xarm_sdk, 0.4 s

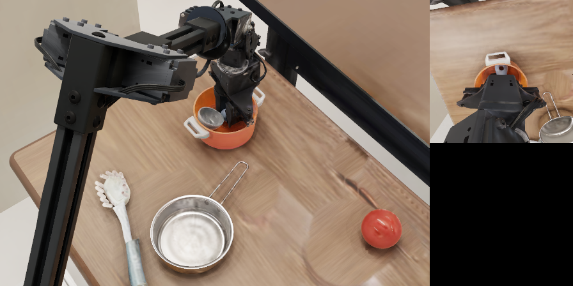R 368 184 28, 2 0 -100, -18 -98 0, 19. Camera 45 -179 617, 37 46 -81, 78 -63 0
arm.set_servo_cartesian([367.6, 184.4, 27.7, -179.7, -0.9, -10.2])
arm.set_gripper_position(287)

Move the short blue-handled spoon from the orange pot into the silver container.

arm.set_servo_cartesian([377.9, 189.9, 45.2, -180.3, -0.9, -9.7])
arm.set_gripper_position(0)
